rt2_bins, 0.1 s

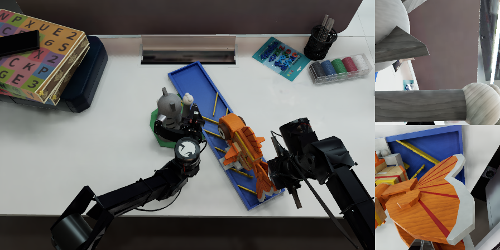R 261 -197 173, 17 19 -97, -93 -28 -22, 0. L 453 -1 190, 99 -9 -6, 4 -16 99, 0. Camera 5 1 938, 47 2 -88, 0 -100 -2

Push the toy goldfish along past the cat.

0 128 128 128 128 128 128 255 128 128 128 129 127 128 255
